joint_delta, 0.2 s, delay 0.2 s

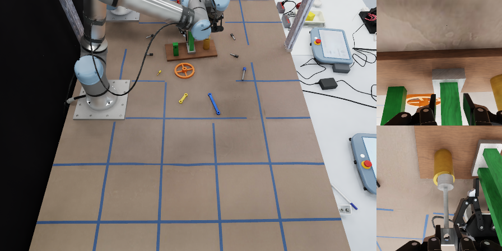R joints 97 -72 99 -117 -52 88, 537 -5 186, -8 62 -78, -99 -13 0, 20. L joints -95 -113 -132 -12 44 -107, 445 12 60, 11 -73 -68, 99 13 2, 37. Camera 426 -1138 1018, 0 51 -86, 100 -1 0

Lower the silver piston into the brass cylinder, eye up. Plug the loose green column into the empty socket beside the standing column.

R505505500492500506480 L500502500499498500501
